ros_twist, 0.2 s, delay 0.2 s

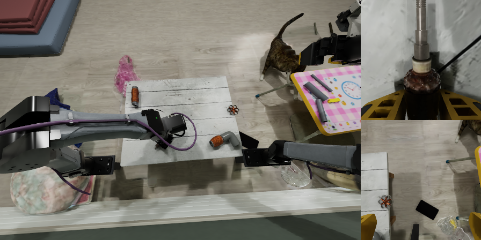R 275 -444 309, 48 -1 -88, -1 -100 1, 93. L 104 70 13, 4 -4 -100, -68 -73 0, 29. Camera -24 14 615, 34 -4 -94, -5 -100 2

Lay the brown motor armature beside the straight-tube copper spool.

right_twist: {linear: {x: 0.000, y: 0.000, z: 0.000}, angular: {x: 0.00, y: 0.00, z: 0.00}}
right_gripper: {position: 0.093}
left_twist: {linear: {x: 0.011, y: 0.010, z: 0.137}, angular: {x: 0.04, y: 0.01, z: 0.04}}
left_gripper: {position: 0.000}
